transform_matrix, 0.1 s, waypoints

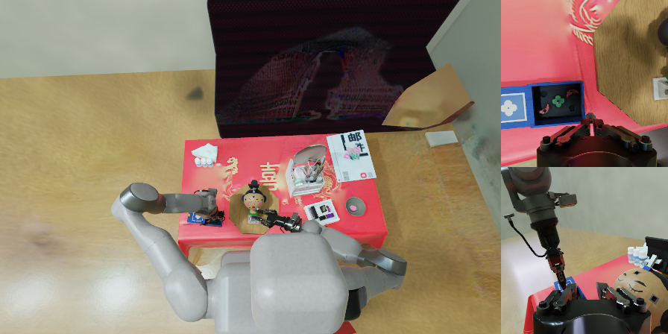R 357 30 203, 36 91 -22, 89 -40 -20, 29. L 358 210 109, -2 -12 -99, -18 -98 12, 4. Camera 37 33 1491, 41 0 -91, -3 -100 -2
right matrix: 0.272 0.892 0.361 0.357 0.127 -0.405 0.906 0.030 0.954 -0.200 -0.223 0.203; gripper: 0.029
left matrix: 0.984 -0.176 -0.016 0.358 -0.177 -0.977 -0.122 0.210 0.006 0.123 -0.992 0.109; gripper: 0.004

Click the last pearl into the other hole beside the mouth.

right matrix: 0.137 0.932 0.336 0.358 0.176 -0.356 0.918 0.036 0.975 -0.066 -0.213 0.204
left matrix: 0.978 -0.206 -0.022 0.363 -0.205 -0.939 -0.276 0.178 0.036 0.275 -0.961 0.137; gripper: 0.000
